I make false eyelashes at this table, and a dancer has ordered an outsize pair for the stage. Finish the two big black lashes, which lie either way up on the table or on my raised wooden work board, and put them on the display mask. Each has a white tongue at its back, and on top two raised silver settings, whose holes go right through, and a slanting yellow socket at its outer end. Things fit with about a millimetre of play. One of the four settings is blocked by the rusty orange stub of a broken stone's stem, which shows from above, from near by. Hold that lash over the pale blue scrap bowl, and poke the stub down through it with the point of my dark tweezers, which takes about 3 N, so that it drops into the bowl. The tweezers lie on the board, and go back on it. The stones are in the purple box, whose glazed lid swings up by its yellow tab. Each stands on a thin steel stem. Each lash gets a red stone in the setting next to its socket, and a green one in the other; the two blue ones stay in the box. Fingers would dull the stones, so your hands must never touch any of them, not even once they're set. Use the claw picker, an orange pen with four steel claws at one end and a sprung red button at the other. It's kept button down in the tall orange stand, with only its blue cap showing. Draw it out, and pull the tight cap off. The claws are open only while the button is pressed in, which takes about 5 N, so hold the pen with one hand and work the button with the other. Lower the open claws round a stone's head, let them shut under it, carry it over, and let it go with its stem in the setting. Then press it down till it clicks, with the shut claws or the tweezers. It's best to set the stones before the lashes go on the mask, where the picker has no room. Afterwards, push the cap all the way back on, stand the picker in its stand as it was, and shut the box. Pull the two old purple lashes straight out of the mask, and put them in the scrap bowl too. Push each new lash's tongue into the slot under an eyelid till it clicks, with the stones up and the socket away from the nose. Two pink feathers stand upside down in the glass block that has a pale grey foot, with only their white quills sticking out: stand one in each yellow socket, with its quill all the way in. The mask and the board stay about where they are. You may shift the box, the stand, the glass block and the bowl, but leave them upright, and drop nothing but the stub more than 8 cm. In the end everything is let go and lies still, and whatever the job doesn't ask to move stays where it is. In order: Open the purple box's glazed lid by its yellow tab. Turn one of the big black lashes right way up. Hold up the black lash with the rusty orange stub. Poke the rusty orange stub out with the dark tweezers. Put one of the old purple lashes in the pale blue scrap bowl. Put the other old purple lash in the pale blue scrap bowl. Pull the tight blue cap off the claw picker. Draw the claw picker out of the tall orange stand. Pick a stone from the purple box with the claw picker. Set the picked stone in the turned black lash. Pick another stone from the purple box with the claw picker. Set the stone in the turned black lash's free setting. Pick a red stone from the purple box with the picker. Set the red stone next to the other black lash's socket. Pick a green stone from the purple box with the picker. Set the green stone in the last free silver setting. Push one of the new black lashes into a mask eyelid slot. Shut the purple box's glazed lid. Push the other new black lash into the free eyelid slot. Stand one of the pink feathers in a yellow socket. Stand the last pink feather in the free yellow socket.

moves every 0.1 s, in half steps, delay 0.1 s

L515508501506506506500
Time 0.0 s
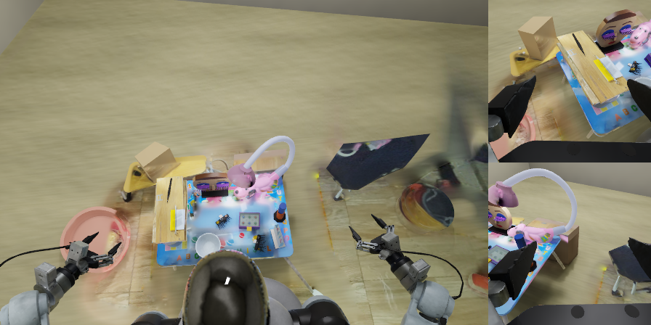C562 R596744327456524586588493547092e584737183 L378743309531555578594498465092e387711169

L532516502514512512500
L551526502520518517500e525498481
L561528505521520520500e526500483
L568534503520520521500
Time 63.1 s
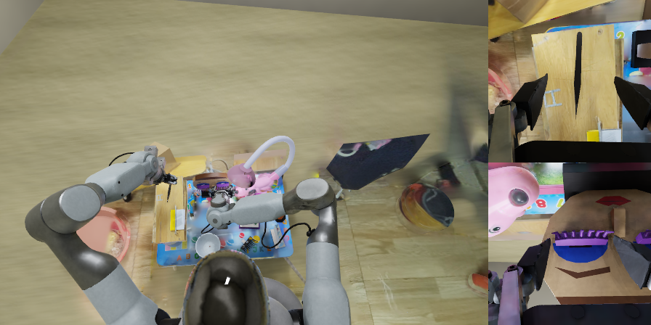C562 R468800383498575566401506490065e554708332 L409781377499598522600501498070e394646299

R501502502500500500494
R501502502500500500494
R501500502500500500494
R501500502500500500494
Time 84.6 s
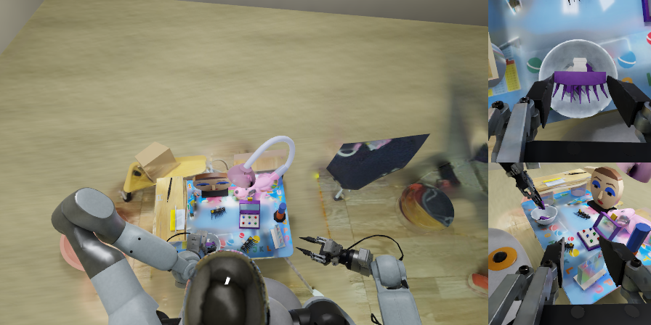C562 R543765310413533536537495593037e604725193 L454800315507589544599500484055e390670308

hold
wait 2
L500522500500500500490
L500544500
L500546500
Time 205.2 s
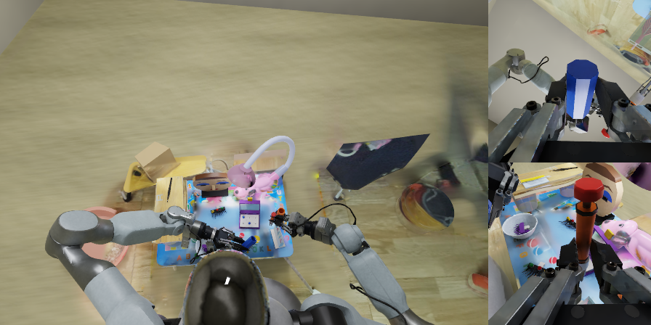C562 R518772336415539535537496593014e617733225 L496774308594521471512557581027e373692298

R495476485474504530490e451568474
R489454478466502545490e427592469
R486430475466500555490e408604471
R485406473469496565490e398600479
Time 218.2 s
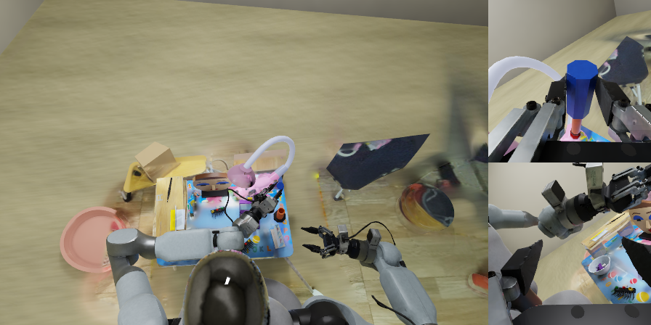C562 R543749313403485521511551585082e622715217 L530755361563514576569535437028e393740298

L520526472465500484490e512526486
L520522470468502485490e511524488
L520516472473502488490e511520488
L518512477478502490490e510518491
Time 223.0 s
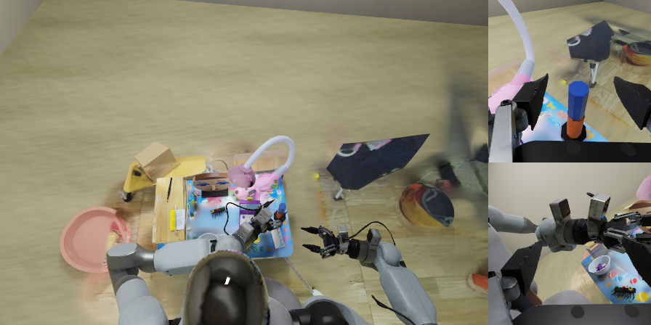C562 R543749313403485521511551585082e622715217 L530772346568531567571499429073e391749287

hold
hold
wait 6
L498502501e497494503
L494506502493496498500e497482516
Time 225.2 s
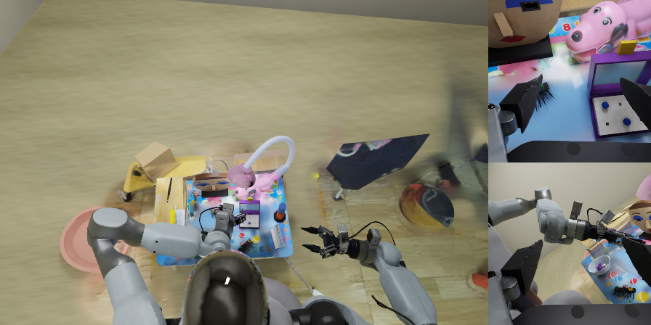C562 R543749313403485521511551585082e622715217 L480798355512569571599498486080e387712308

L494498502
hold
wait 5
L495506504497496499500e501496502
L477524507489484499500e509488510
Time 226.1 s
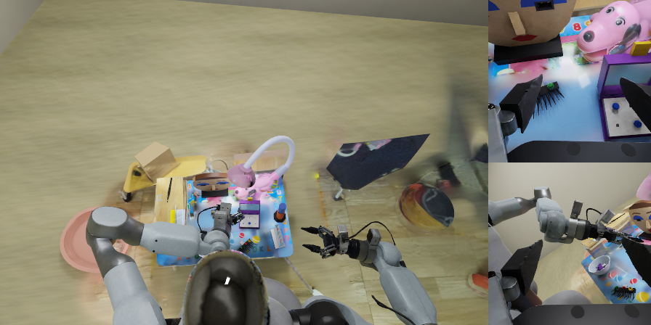C562 R543749313403485521511551585082e622715217 L478798355509570571599499488080e387710309

L450540514479468501500e519478519
L435542521477458501500e526472523
L435536521480456502500e528470522
L446526516484460503500e526476521
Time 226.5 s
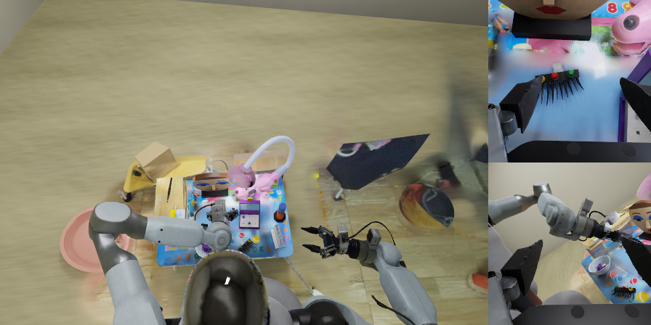C562 R543749313403485521511551585082e622715217 L469806356494580560599498512080e390706312

L463514514490474503500e517484513
L482504510496490501500e506492504
L494500506
hold
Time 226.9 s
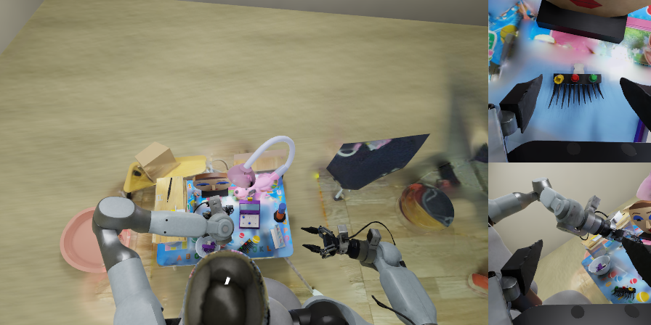C562 R543749313403485521511551585082e622715217 L463809358485584553596500527080e394704314

L497500503
L497500503
L497500503
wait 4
L500524500
L500548500
L497552499
L497540503
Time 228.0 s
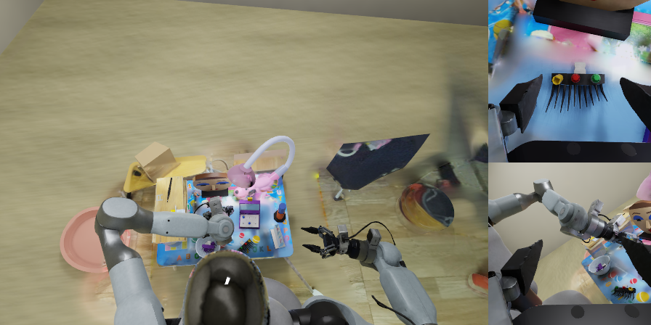C562 R543749313403485521511551585082e622715217 L463814358485584553596500527080e395706314

L500526506
L499520503
L501512502
L501510502
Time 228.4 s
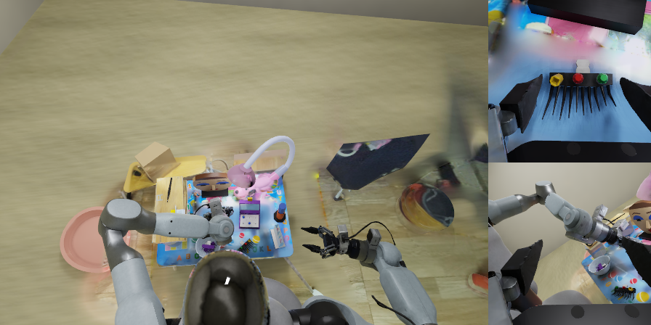C562 R543749313403485521511551585082e622715217 L462819359484584553596501528080e396709314

L503506501500500500469
L502504499500500500469
L503502497500500500476
L503502497500500500482
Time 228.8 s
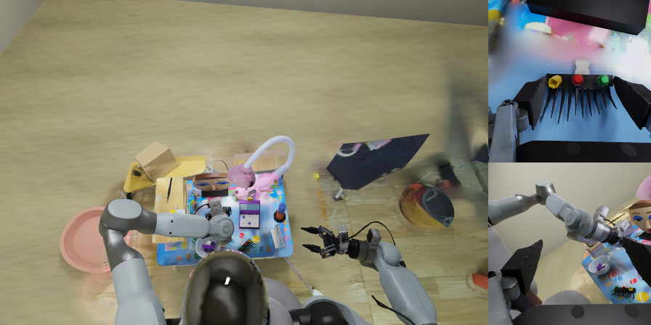C562 R543749313403485521511551585082e622715217 L462820360484583553596501528068e396709314

L503502497500500500482
L501502497500500500482
L501474497
L501446497
L504420501
L506410498
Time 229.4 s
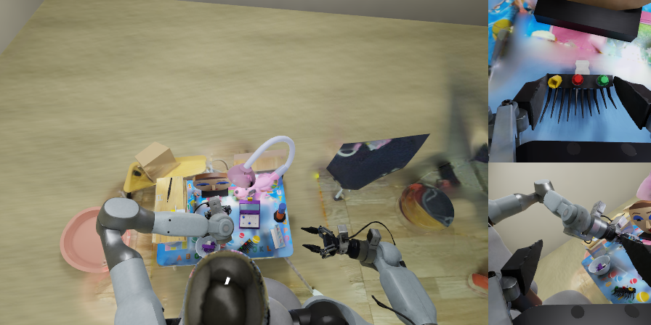C562 R543749313403485521511551585082e622715217 L462813360483583553596501528068e395706314

L506442498
L506480500e501480502
L501502496e503492503
hold
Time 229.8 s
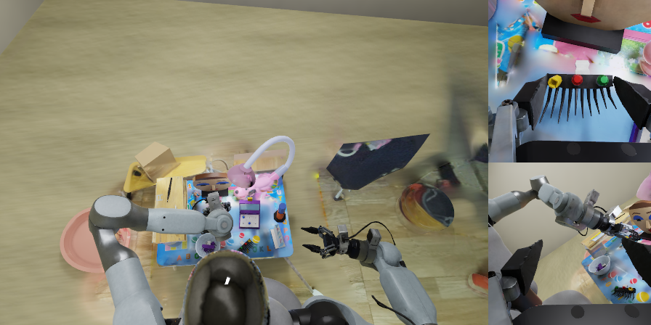C562 R543749313403485521511551585082e622715217 L462804360484584553596501528068e393700314

L504500499
L504500499
L503500497
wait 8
L492496513500504500490e492490494
L467486540503514501490e472466484
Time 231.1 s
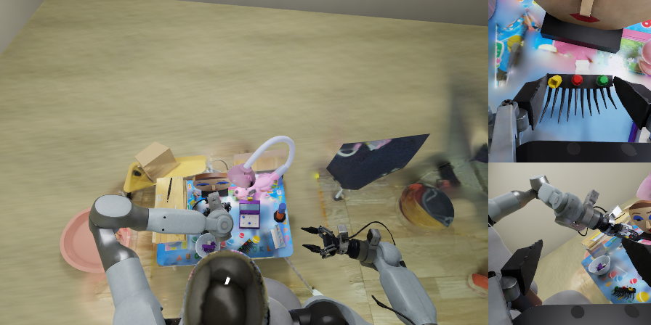C562 R543749313403485521511551585082e622715217 L462804360485584553596500527068e392698313

L433472566503522503490e450440468
L415468568501522504490e439430457
L420470551498518501490e448438456
L444480529496510501490e464460468
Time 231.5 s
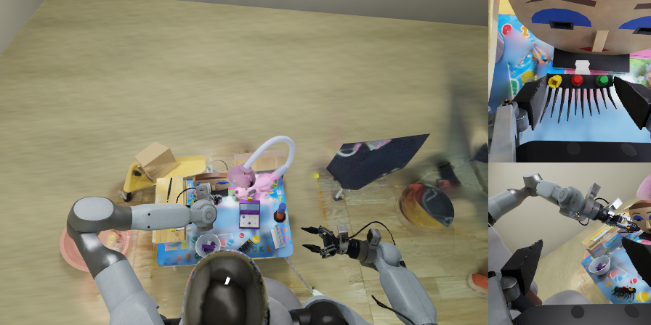C562 R543749313403485521511551585082e622715217 L452799370493583555599501511068e384689308

L471490514e485484486
L495498504
L496500501
L496498501
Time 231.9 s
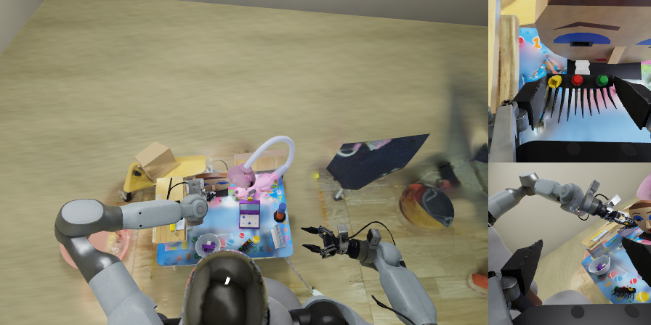C562 R543749313403485521511551585082e622715217 L447798372494584554600502508068e381684305

L496498501
L497498503
L496500501
hold
L496500501
L496500501
L496500501
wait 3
L498498507502500499507
L499498511
L498500513
L500500513
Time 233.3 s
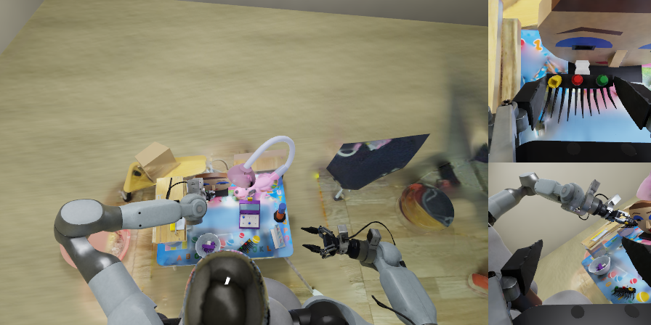C562 R543749313403485521511551585082e622715217 L446797373494584554600502508068e380684305

L504500511
L506500511
L504500507
L503500503
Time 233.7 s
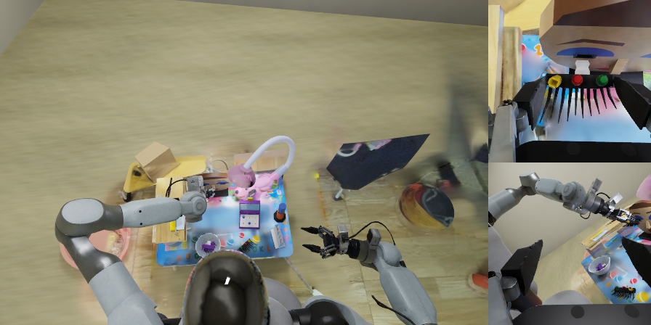C562 R543749313403485521511551585082e622715217 L445797376494584555600502509068e381684305

L504500501
L504500501
L504500499
hold
hold
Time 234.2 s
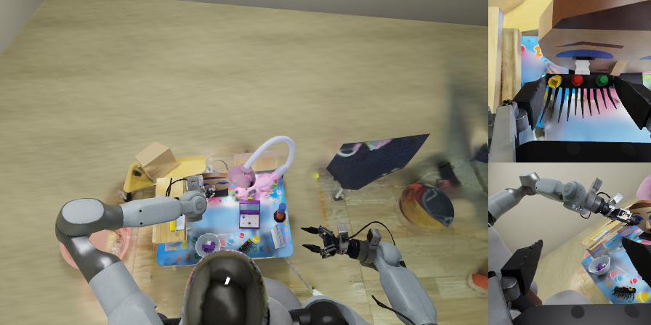C562 R543749313403485521511551585082e622715217 L446797376494584555600502508068e381684305

hold
L503500501
L502500506
L501500508
L499500511
L499500511
L499500509
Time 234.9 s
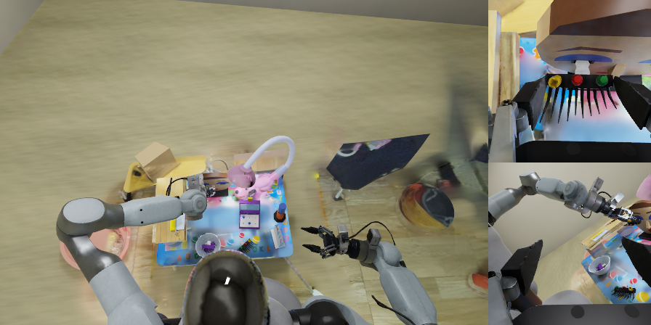C562 R543749313403485521511551585082e622715217 L446797377494584555600502508068e382684306

L499500509
L501500508
L499500511
L499500509499500498500
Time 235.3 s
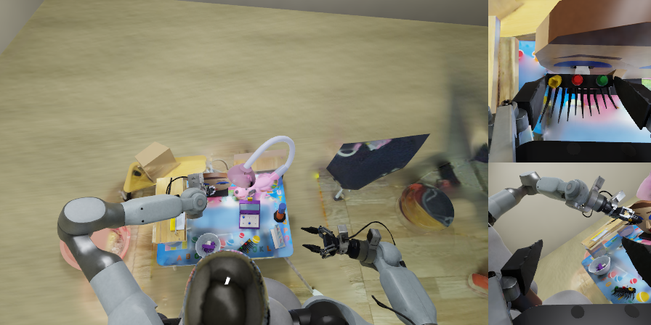C562 R543749313403485521511551585082e622715217 L446797379494584554600502508068e382685306

L499500509
L497498511
L499498509
L497498505
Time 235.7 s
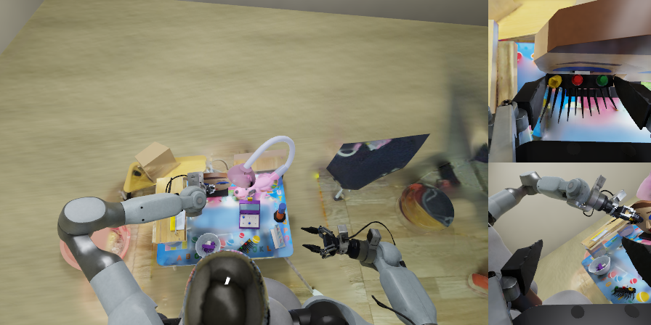C562 R543749313403485521511551585082e622715217 L446798380495584554600501508069e382685306

hold
hold
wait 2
L499500503500500500514
L499500503500500500510
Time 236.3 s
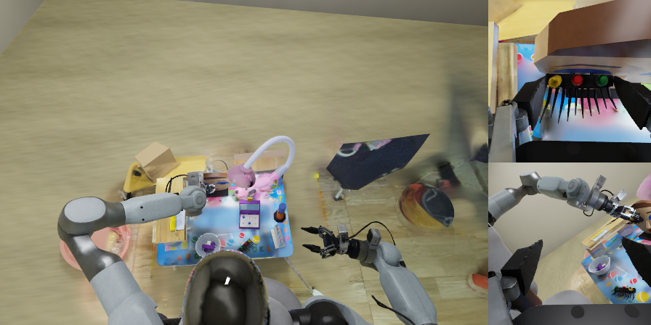C562 R543749313403485521511551585082e622715217 L446797381495584554600501508069e382685306

L500500500500500500507
hold
hold
hold
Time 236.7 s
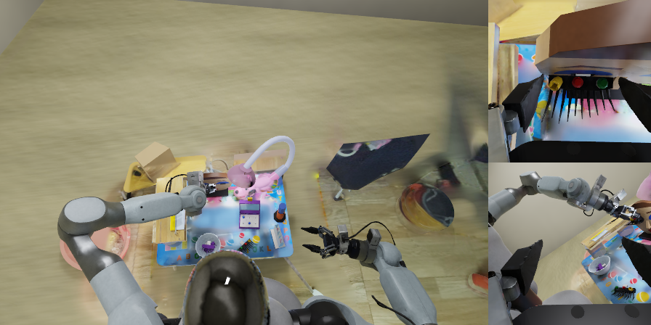C562 R543749313403485521511551585082e622715217 L446797381495584554600501508078e382684306

hold
L503482489
L503464478
L505446469
L505440465
L505464477
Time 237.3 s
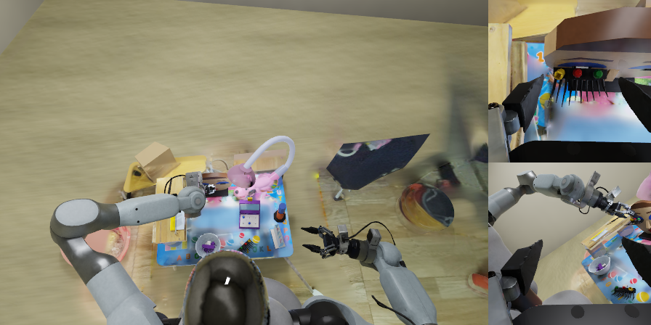C562 R543749313403485521511551585082e622715217 L446790376494584554600501509078e380681303

L505488490
L499500496
hold
hold
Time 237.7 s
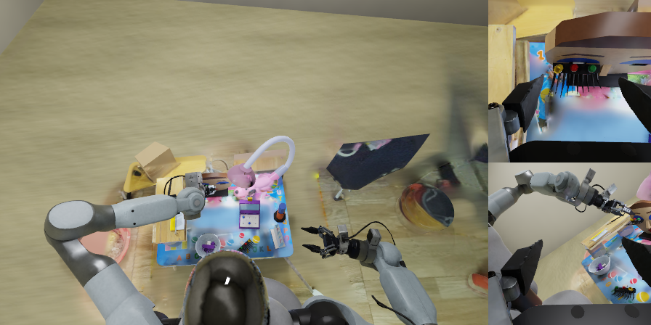C562 R543749313403485521511551585082e622715217 L447787375495584554600501508078e378679301

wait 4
L513500494506510498500
L524500490511520494500
L535502484512526492491
L539502485513530489491
L543506484513534489485
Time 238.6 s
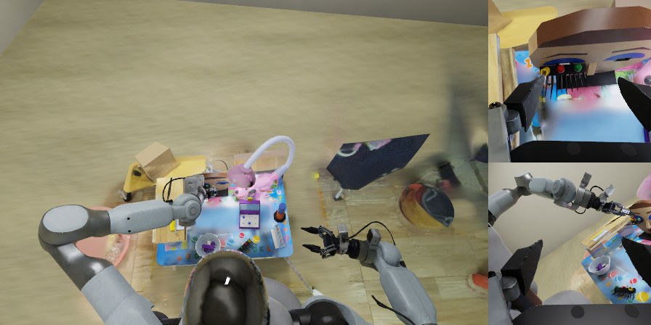C562 R543749313403485521511551585082e622715217 L452786373508579561600496492074e375680298

L539510483513534489490
L539510483513534489486
L535512486511532488490
L536514488511532488486
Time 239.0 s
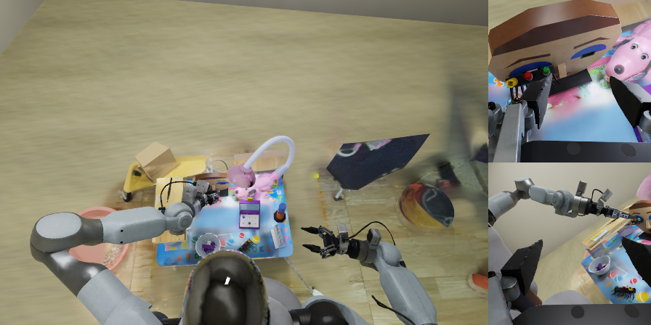C562 R543749313403485521511551585082e622715217 L460787370530571564594490466059e370682294

L534514495513532489490
L532516496511532490487
L532516496511532490490
L529516499511532490486
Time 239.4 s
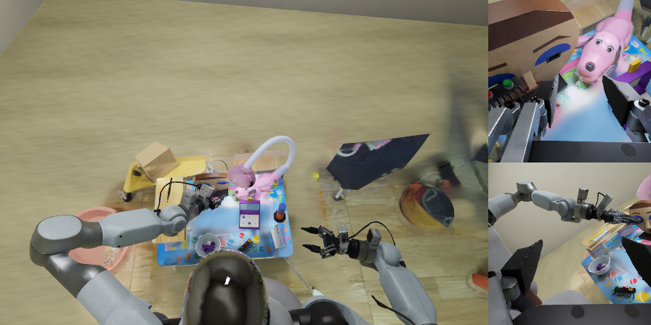C562 R543749313403485521511551585082e622715217 L469789368552561559581487443044e369685293

L533520498511532490490
L536520501513532489487
L535522499511534490491
L535524497511534490490
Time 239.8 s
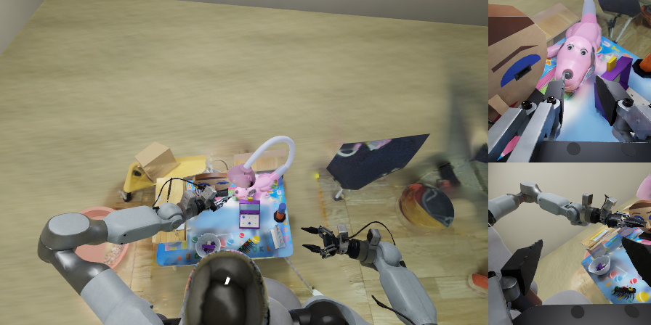C562 R543749313403485521511551585082e622715217 L476791366571551549563486423030e371690296

L536522501514532491493
L537522498514530491500
L532518502512526492500
L524516503511520494500
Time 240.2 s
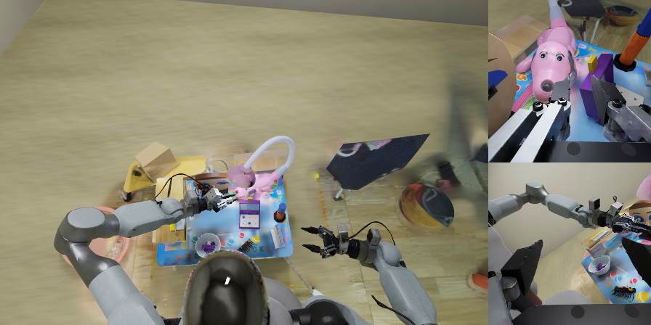C562 R543749313403485521511551585082e622715217 L484795365584542535542490410022e376696302

L520512504510516497500
L519510500508512498500
L516508499505510496500
L514506498503510497500
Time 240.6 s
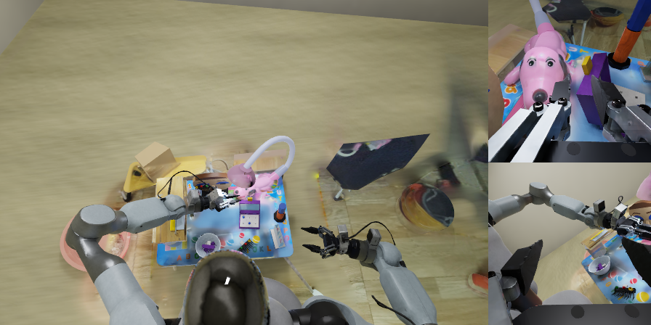C562 R543749313403485521511551585082e622715217 L488798364589537528532494405022e381701305

L511504501504508499500
L511504501504506499500e501520497
L512504498504506499500e501524496
L508506499503506497500
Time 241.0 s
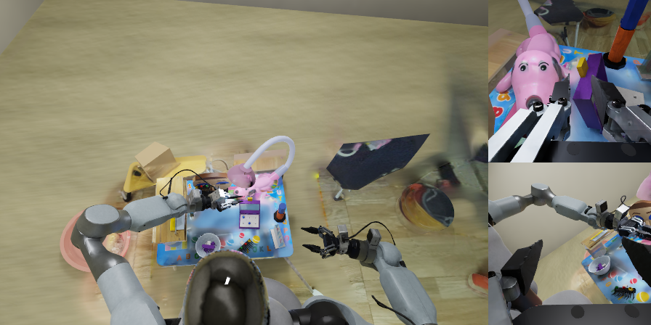C562 R543749313403485521511551585082e622715217 L490799364590536523526496404022e382703306

L505504503
L505502503
L504498501
hold
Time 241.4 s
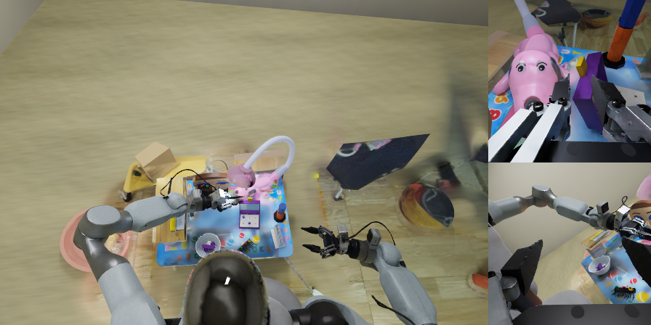C562 R543749313403485521511551585082e622715217 L490799364591535522525497403022e383706306

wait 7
L513506502
L527510504
L532512506
L528512510501500502500
L516504497510502505500
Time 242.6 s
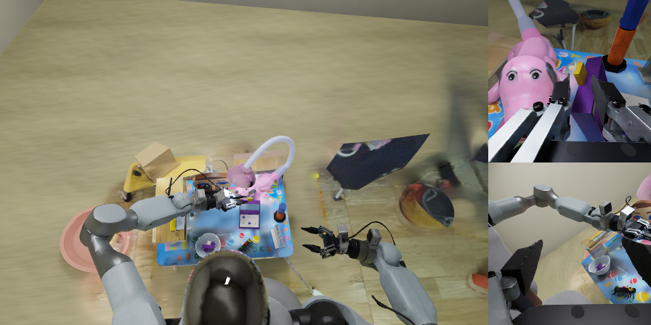C562 R543749313403485521511551585082e622715217 L496801365591534521524497403022e385707308

L506492485520506508500e484492490
L499484471527508510500e474482483
L498480467532508513500
L502482455532510513500
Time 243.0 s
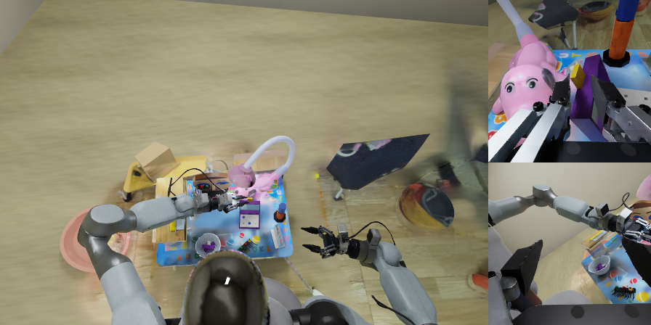C562 R543749313403485521511551585082e622715217 L497800362590537524519515403022e384705307

L501486451532510515500
L498492448530510515500
L498494448528510514500
L498500448528510514500
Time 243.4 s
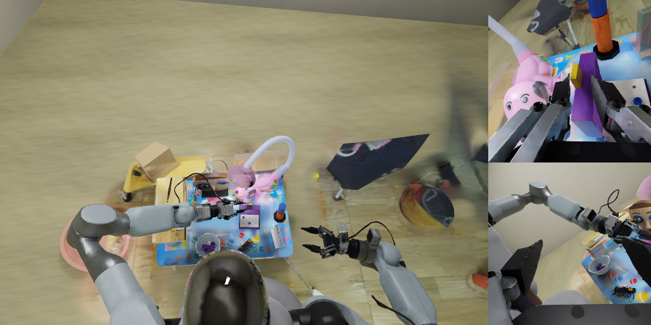C562 R543749313403485521511551585082e622715217 L496798354587541527509540409022e381699305

L498506450528508516500
L499510452526508517500
L499510452526510517500
L499518458526510517500
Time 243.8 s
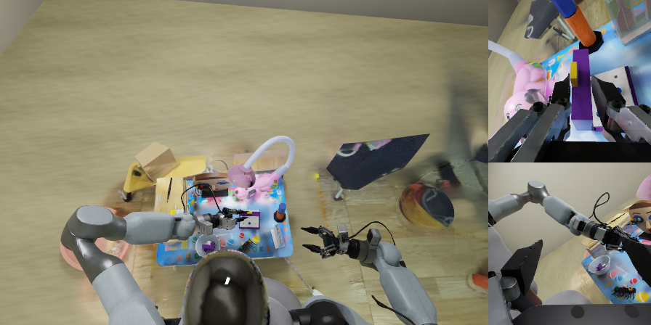C562 R543749313403485521511551585082e622715217 L496800345584545530497560420022e379697304

L500524460525510517500
L502530461525510517500
L503532463524510515500
L503532470521510514500
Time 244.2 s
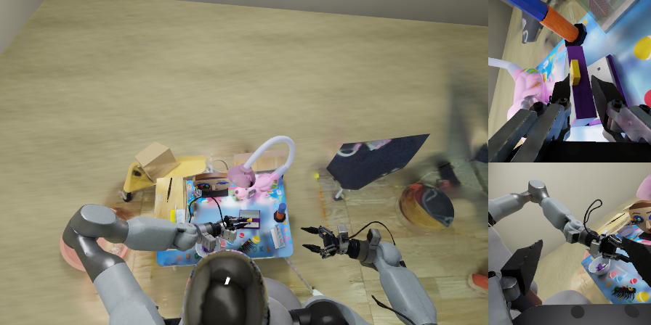C562 R543749313403485521511551585082e622715217 L496805339580549534484573434022e381697306

L501530479520510515500
L501528483517508513500
L501528485517508513500
L482504477512506511500
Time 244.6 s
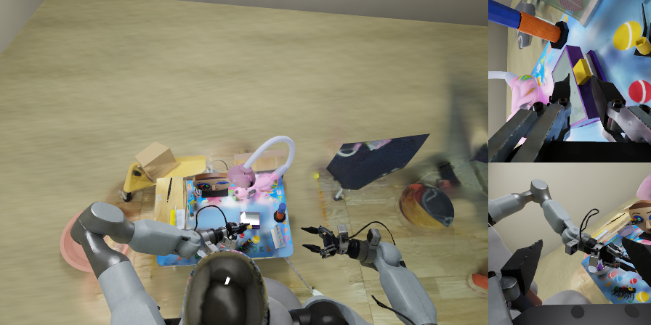C562 R543749313403485521511551585082e622715217 L496811336577552536471580447022e384699308

L462476468506504506500
L468430481
L489398491
L501424497
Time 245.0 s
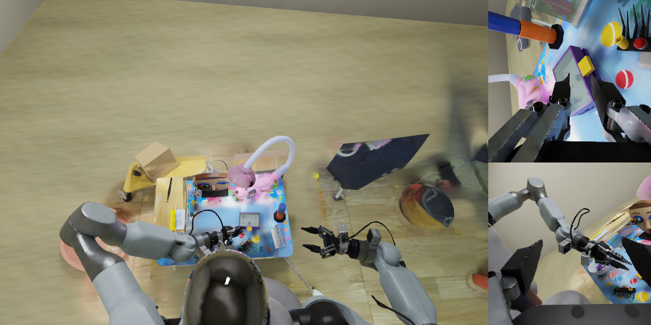C562 R543749313403485521511551585082e622715217 L491803332576554537466581451022e381693305

L501474496
L496502495
hold
hold
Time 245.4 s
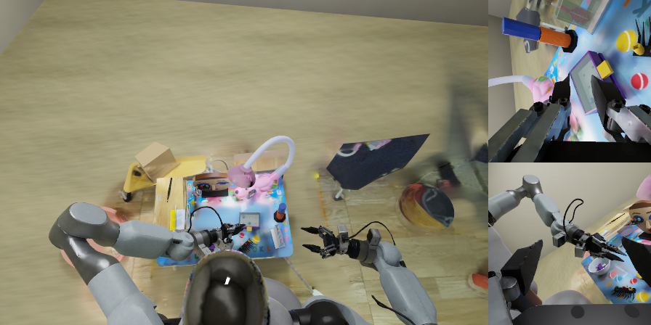C562 R543749313403485521511551585082e622716218 L491797331576553537467581452022e378687303

R489510499511496496500
R479522499520490491500
R472528499525486487500
R468532500529484486500
R469530502531482486500e522482568
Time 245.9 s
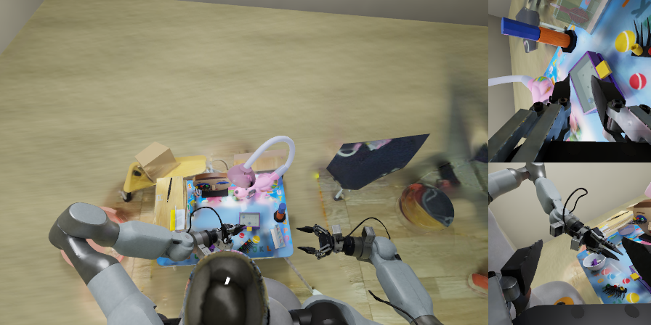C562 R539753312401489512507536593082e624716224 L491797331576553536467581451022e378687303

R469530502530482484500e521474571
R473532501530482484500
R473530501529482486500
R473528502531484486500
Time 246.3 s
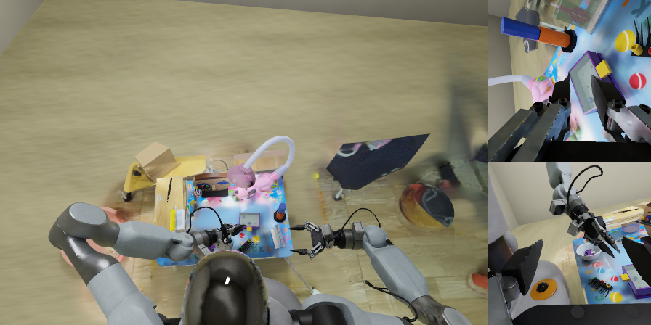C562 R533760312400500497497514599082e627715235 L491797331576553537467581451022e378687303

R475524502532484488500e502502539
R475520502532482488500e502504537
R477522499531480486500
R475518502532482488500
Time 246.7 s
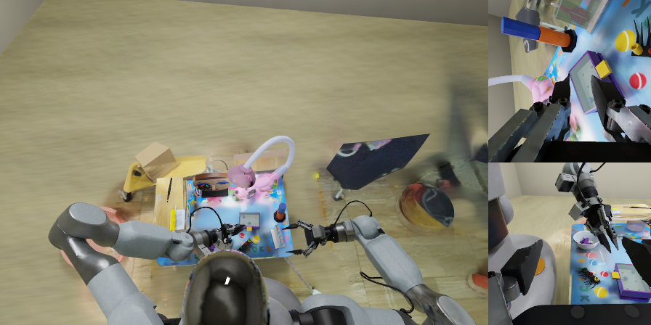C562 R528766312402513486485492599082e627717242 L491797331576553537467581451022e378687303

R475518500532482489500
R475518502532482489500e495516523
R477518501532482489500e497510524
R479518501532480488500
